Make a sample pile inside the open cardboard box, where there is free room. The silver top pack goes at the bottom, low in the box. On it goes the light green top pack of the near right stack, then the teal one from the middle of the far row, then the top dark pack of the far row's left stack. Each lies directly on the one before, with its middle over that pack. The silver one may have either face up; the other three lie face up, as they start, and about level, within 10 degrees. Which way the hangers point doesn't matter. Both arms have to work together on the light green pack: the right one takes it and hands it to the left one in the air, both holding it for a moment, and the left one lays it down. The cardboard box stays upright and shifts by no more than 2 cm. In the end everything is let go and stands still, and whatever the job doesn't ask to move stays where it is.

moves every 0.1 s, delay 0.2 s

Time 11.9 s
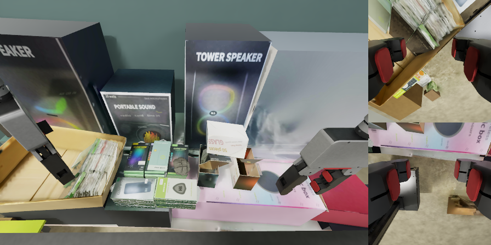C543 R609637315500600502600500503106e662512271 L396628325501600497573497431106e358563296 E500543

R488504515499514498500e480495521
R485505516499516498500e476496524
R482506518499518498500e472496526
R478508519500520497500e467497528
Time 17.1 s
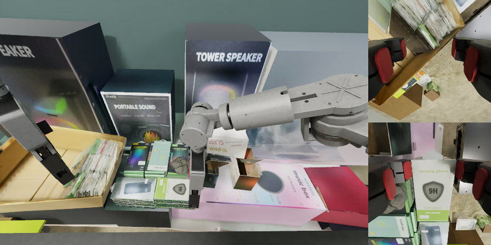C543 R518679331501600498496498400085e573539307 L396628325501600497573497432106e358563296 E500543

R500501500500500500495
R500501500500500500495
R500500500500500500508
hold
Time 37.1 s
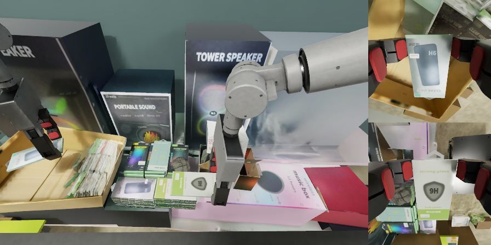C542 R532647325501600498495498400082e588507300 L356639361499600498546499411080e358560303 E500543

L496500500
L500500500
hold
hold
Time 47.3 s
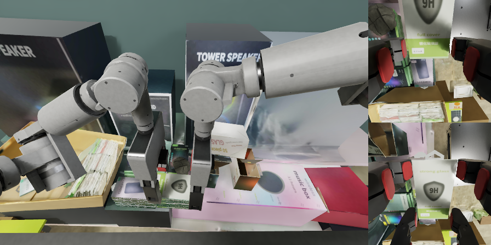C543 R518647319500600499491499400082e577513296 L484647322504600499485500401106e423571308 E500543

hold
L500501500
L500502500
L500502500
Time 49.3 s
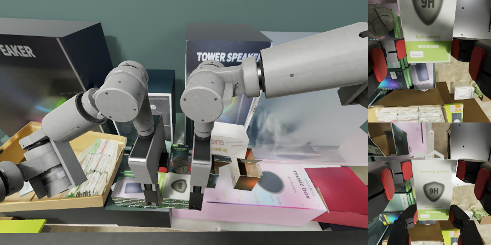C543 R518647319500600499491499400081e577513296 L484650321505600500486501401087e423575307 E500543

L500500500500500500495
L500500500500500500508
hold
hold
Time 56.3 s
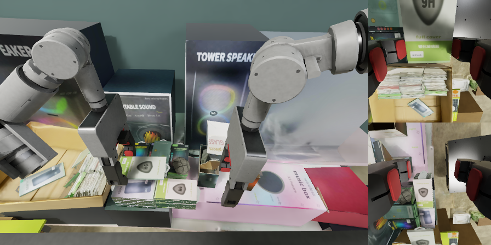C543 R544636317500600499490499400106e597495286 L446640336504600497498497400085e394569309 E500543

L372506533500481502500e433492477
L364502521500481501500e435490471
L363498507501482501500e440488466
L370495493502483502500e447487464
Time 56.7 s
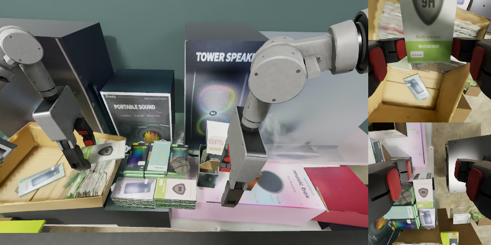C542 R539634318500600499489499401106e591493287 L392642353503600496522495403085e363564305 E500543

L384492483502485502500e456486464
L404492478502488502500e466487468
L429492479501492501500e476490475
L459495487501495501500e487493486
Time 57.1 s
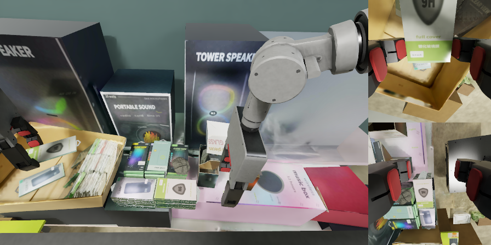C542 R539634318500600499489499401106e591493287 L340639349501600498544498410085e342560291 E500543

L485498495e495498494
L498500500
hold
hold
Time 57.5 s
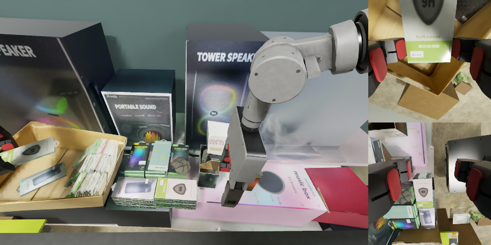C543 R544636317500600499490499400106e597495286 L330640341499600499550500414085e342559281 E500543

hold
L500506501e500500500
L498522505500500499500e499505499
L495542508499499498500e499510498
L490558508e498514497
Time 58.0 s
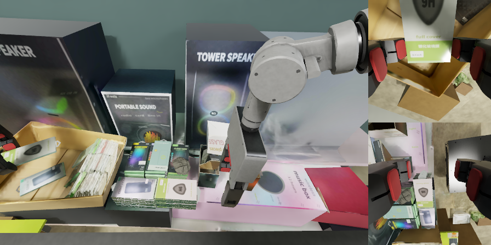C543 R544636317500600499490499400106e597495286 L330642342500600500550500413085e342560281 E500543

L485567505500498500500e497517494
L481569500500497500500e496518493
L479564496500497501500e497515494
L481550495500497502500e498512495
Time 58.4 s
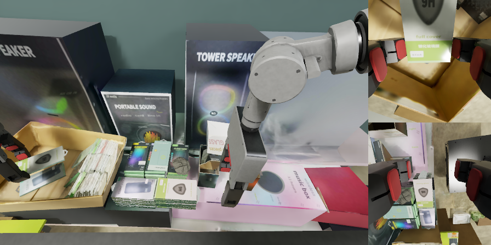C543 R544636317500600499490499400106e597495286 L326666344501600499552499415085e341566279 E500543

L487531496e499507497
L494512498e500503499
L499502500
hold
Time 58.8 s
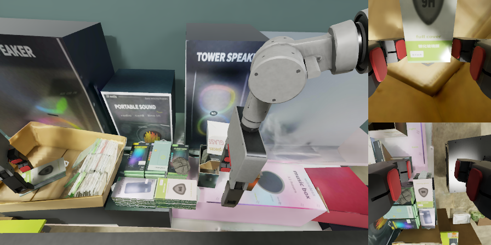C543 R544636317500600499490499400106e597495286 L319684342499600499555499416085e340570277 E500543

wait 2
L499506500500500500506
L499512500
L499512500
L500511500
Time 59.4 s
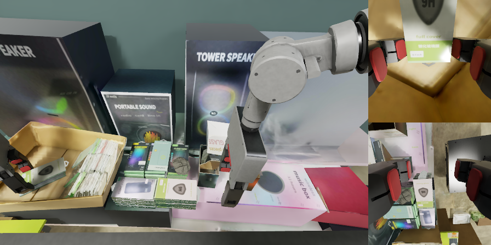C543 R544636317500600499490499400106e597495286 L318685342500600499555499417085e340571277 E500543

L500511500
L501509499
L501507500
L500503500500500500534
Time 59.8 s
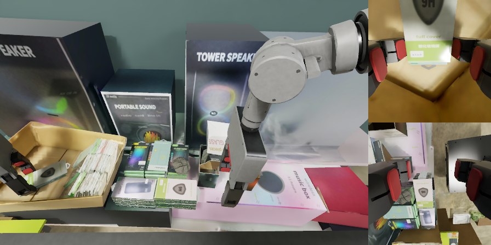C543 R544636317500600499490499400106e597495286 L318690342500600499555499417085e341573278 E500543

L500500500500500500534
L500498500500500500520
L500498500
L500498500501500500500
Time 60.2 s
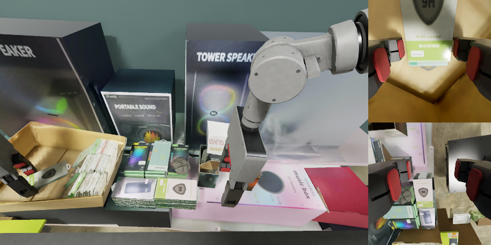C543 R544636317500600499490499400106e597495286 L319691342499600499555499416106e341573278 E500543

L500498500502500501500
L499496499506500504500
L499494499509500506500
L498494496510500508500
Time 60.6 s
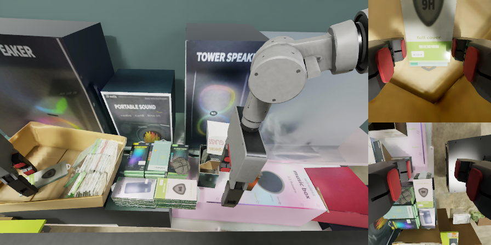C543 R544636317500600499490499400106e597495286 L319690343498600502554503416106e339573273 E500543

L498494496511500509500
L499493496507500505500
L498491496
L499488499497500498500
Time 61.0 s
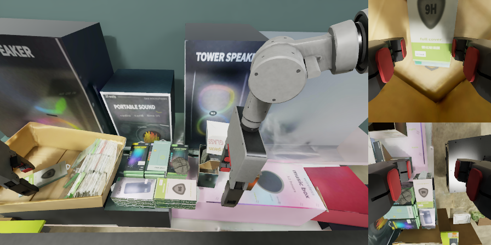C542 R539634318500600499489499401106e591493287 L314685346488598517553521418106e324567260 E500543

L500486500494500497500
L503488503496500497500
L503494502
hold
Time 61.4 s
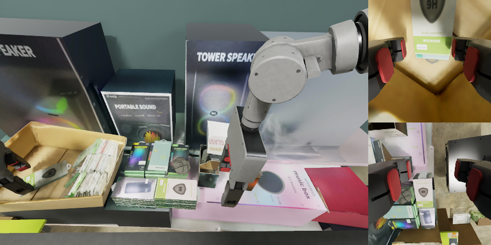C543 R544636317500600499490499400106e597495286 L318682342489599513554517418106e330568258 E500543

hold
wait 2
L507496503500500499500e501501503
L526485510501497496500e504502508
L548469518502494494500e507501515
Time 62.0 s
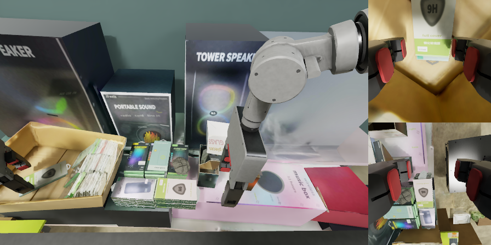C542 R539634318500600499489499401106e591493287 L314679346490599512554516417106e325566264 E500543

L563454523503493492500e510499521
L569441524504493492500e512497525
L565433519503492494500e515493528
L556431513504493497500e516489528
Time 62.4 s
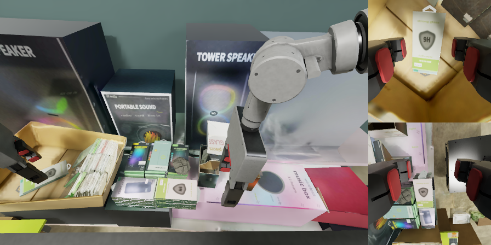C543 R544636317500600499490499400106e597495286 L339667350498599515563513423106e334568266 E500543

L545436509504494498500e514488524
L530449504504496499500e512488519
L516468502503497500500e507492511
L506488501e504496505
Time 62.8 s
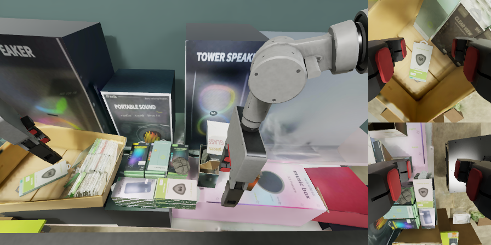C543 R544636317500600499490499400106e597495286 L360640356501598520571514430106e339565276 E500543

L502498500
hold
hold
hold
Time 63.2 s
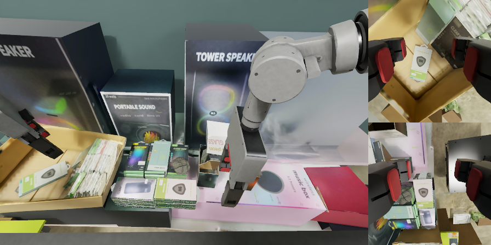C542 R539634318500600499489499401106e591493287 L359632360501597522571515432106e335562282 E500543

L504501503e504501504
L516505509500498500500e510506512
L533510518501495499500e520513522
L550513525503493498500e530519529
L566512530504491497500e539522533
L579510530505490495500e548523535
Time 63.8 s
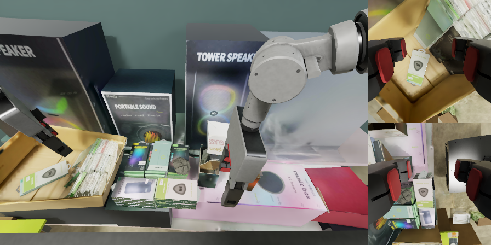C543 R544636317500600499490499400106e597495286 L372637362500597523576515437106e347567285 E500543

L589505529506490494500e554523532
L595499526507490492500e559520528
L595493520507490491500e559518522
L589488514507490490500e555514517
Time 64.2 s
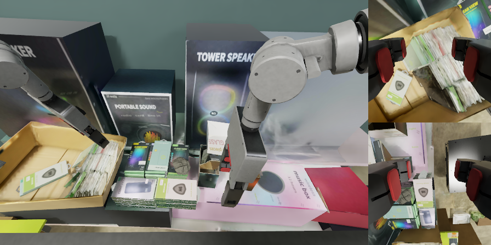C543 R544636317500600499490499400106e597495286 L406641375503595531586513450106e366576298 E500543

L577486509506492490500e548510511
L559487504505494492500e537507506
L536491501503497496500e523503503
L514496501e509500502
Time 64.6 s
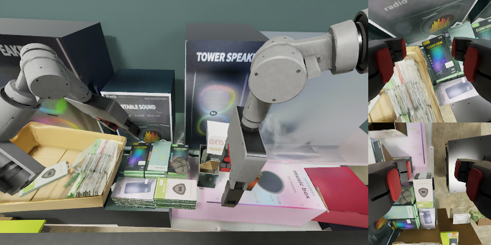C542 R539634318500600499489499401106e591493287 L436634384512590541592505462106e381580308 E500543

L502499501
hold
hold
hold
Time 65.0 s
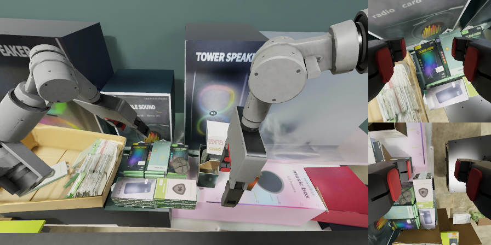C542 R539634318500600499489499401106e591493287 L442633384513589543593504463106e387581309 E500543

L510507504500498498500e506504500
L535525514500493496500e524513499
L563543523501488494500e544521496
L583551525504488492500e556525491
L589546522507490493500e558525485
L580533515507494494500e552518484
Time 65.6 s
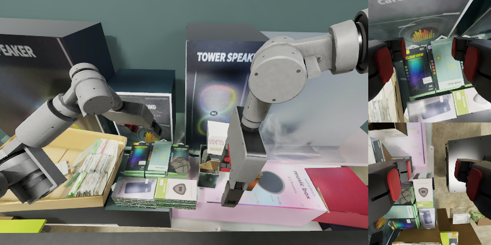C543 R544636317500600499490499400106e597495286 L464647389513588546597498476106e403588305 E500543

L555516507506498496500e533510488
L523506502503499498500e513504495
L504501501
hold
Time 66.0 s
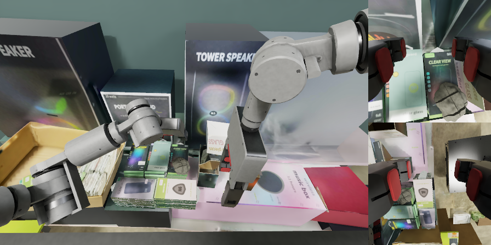C542 R539634318500600499489499401106e591493287 L487656396516582554598493482106e416593303 E500543

hold
hold
L499505503503500500500
L499510507506500500500
L499512508507500500500
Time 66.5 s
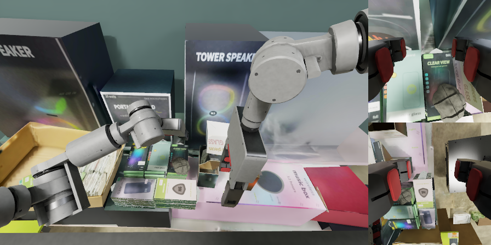C542 R539634318500600499489499401106e591493287 L487657397516582555598493483106e416594303 E500543

L499511509507499500500
L498512509507499500500e499524484
L499508506505500500500e502521484
L500510503
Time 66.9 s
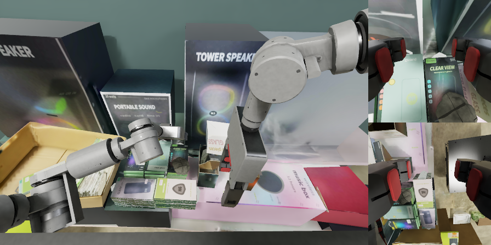C542 R539634318500600499489499401106e591493287 L486661401515576563598494483106e413600299 E500543

L501512504
L500509504
L501508501e504507493
L500508500e505508492
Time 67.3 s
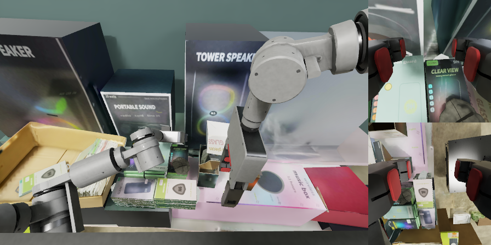C542 R539634318500600499489499401106e591493287 L487665402515574566598495483106e414605295 E500543

L500506498
L500503497
L499502493495500500500
L499501489490500500500
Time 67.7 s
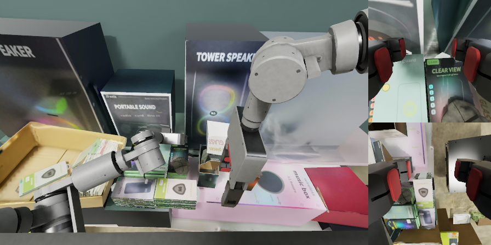C542 R539634318500600499489499401106e591493287 L487667402516574566598495482106e415607294 E500543

L499501486489499500500
L500500485491499500500
L500500484492500500500
L499501485493500500500
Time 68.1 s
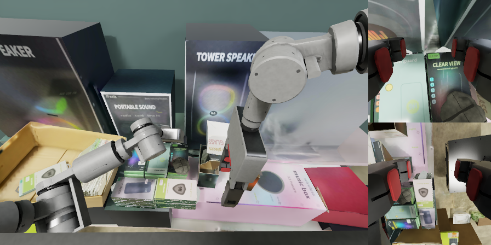C542 R539634318500600499489499401106e591493287 L486668399515581557598494483106e417602297 E500543

L500500486493500500500
L500500486492499500500e499481513
L500500485492499501500e498478514
L500500486493500501500
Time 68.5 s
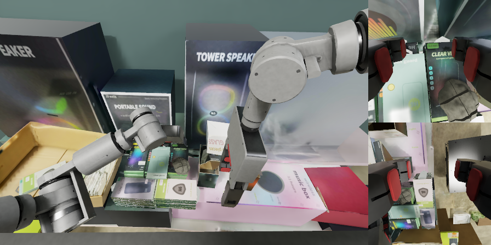C542 R539634318500600499489499401106e591493287 L486668392515586548598492484106e419598299 E500543

L499495494495500500500
L501489501496500500500
L501488504497500500500e500475512
L501486501497500500500e498475512
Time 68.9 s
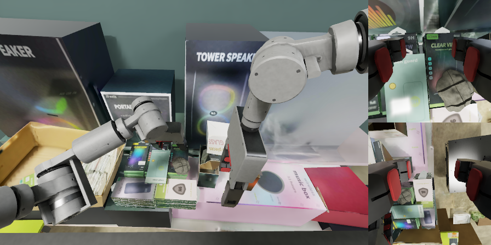C542 R539634318500600499489499401106e591493287 L485668388514591540599492485106e420590303 E500543

L500485498496500500500
L500485498497500500500
L502485498497500500500
L501485498496500500500e502475506
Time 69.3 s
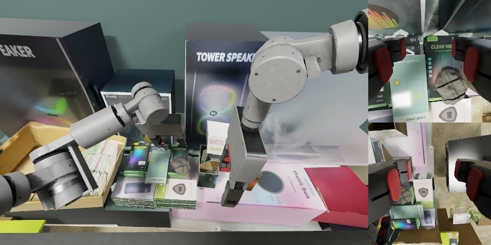C542 R539634318500600499489499401106e591493287 L485662389513593535599491486106e421580307 E500543

L501484498497500500500e501474507
L501484498497500500500
L500491499
L500496500
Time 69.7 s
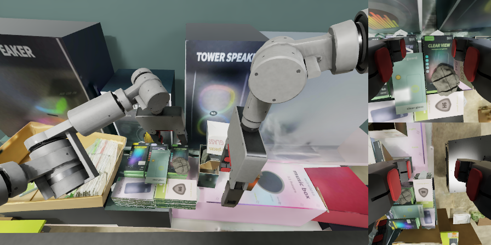C542 R539634318500600499489499401106e591493287 L486656387513594531599490486106e422572309 E500543

hold
hold
hold
hold
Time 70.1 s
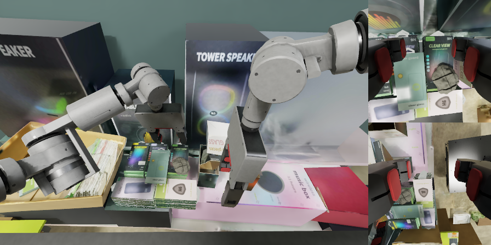C542 R539634318500600499489499401106e591493287 L485655388513595530599491487106e422569310 E500543

L499502490498500500500e499501500
L493505465492499501500e495503501
L485508435486497503500e492504502
L474507417483497506500e489506502
L465504414483499509500e489507502
L463501427486500509500e490506501
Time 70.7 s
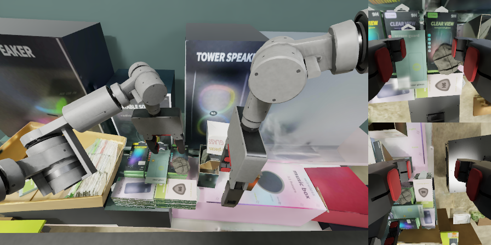C542 R539634318500600499489499401106e591493287 L481656369510598517599491490106e420571310 E500543

L473499453491500506500e493505501
L488499482497500503500e497502500
L498500497
hold
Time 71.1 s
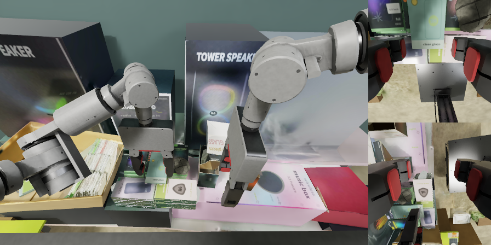C542 R539634318500600499489499401106e591493287 L470657344500600500600500492106e417573310 E500543

hold
hold
L500513500e498508499
L500536500e496522495
L500542499e496526494
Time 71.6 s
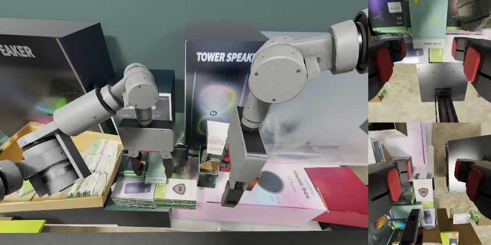C542 R539634318500600499489499401106e591493287 L470658343500600500600500492106e417574310 E500543

L499523499e498514496
L500505500
hold
hold
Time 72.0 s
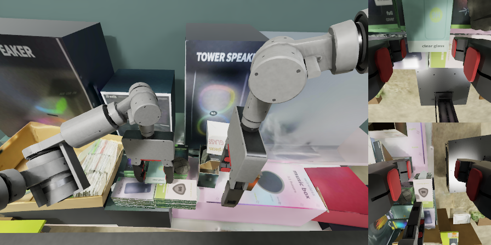C542 R539634318500600499489499401106e591493287 L469670343500600500600500492106e416580309 E500543

hold
L499504501
L498509502
L499509502
L500509501
L500506500
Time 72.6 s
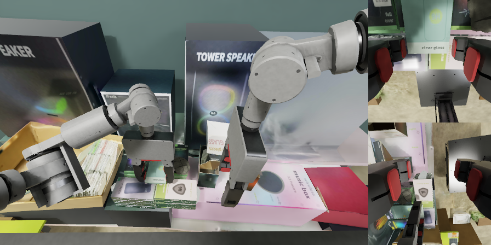C542 R539634318500600499489499401106e591493287 L469671344500600500600500492106e415581308 E500543

L500503500
L500501500499500500495
L500501500499500499495
L500501500500500500495e501506497
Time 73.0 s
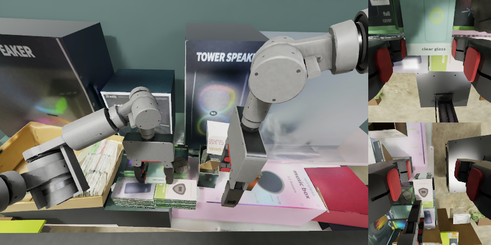C542 R539634318500600499489499401106e591493287 L469673344500600500600500492105e415582308 E500543

L500501499500500500495e503506497
L500501499500500500495
L500501500500500500495
L500501501500500500495
